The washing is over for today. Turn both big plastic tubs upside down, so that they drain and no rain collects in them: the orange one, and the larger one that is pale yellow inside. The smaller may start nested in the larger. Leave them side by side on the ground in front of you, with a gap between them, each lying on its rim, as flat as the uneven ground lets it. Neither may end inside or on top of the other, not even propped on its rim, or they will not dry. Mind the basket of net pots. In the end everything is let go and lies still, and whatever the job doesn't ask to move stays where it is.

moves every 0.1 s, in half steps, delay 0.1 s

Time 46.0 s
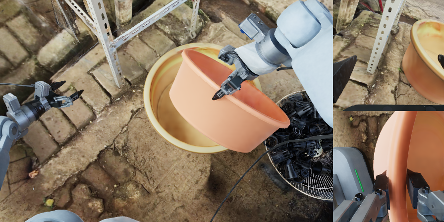C571 R535680323455588485559542569020e578583250 L411734364558540571581468452101e368686221

R510484472494512502490e483472475 L456484523501492502500
R502478464491518508490e477466471 L445482528498492501500
R506478458491518508490 L433476537498490501500
R509486475495512504490 L455482526501494502500
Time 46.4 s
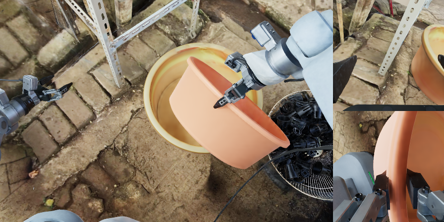C571 R535677316449584484563550560020e576578245 L402731369554540574584468456101e368685223

R504486474494512507490e488480477 L456484523501492502500
R499482468493516509490e486476471 L445482530500490500500
R500482459491518510490 L435474537500490500500
R504490474493512505490 L455484526499494503500
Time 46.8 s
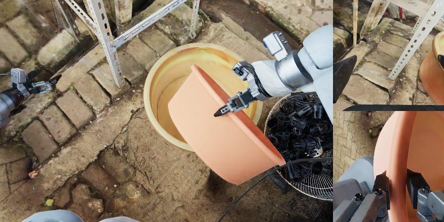C571 R534674308441579485565558549020e574574239 L392728374549541577587468461101e367684226

R501486467491516510490 L481492511
R494478450489524520490 L496498502
R490478441485526526490
R492482445484524524490
